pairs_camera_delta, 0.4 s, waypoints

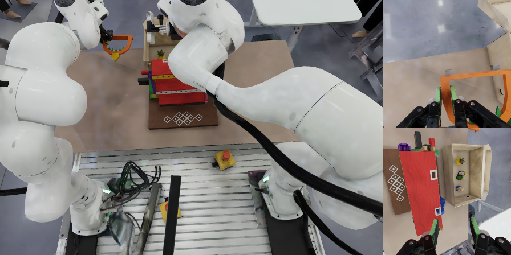R -13 -287 759, -5 -8 100, -8 -99 -9, 60. L -402 -397 1051, -1 4 100, 100 -2 2, 17. Camera 939, -1 -43 -90

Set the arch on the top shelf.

R: position x=-9 y=-6 z=+6 rotation rx=+15.7 ry=-1.5 rz=+0.5 grip=-12 | L: position x=+10 y=+4 z=-56 rotation rx=-4.3 ry=+1.0 rz=+0.6 grip=-16
